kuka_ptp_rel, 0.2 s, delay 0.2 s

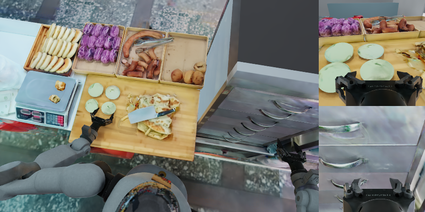R joints -139 18 96 112 76 -26 -11, 491 -463 306, 84 20 -50, 24 -97 0, 72. L joints -40 32 137 -107 -58 -26 -15, 324 486 44, 90 9 -43, 10 -99 0, 101. Camera 95 13 1254, 31 14 -94, 42 -91 0

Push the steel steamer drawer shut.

R: PTP_REL {A1 -0.06, A2 0.07, A3 -0.08, A4 0.07, A5 -0.17, A6 0.42, A7 -0.09}
R: GRIP(101.4)
L: PTP_REL {A1 5.58, A2 2.34, A3 -5.92, A4 -3.60, A5 -0.34, A6 1.16, A7 1.20}
L: GRIP(101.6)
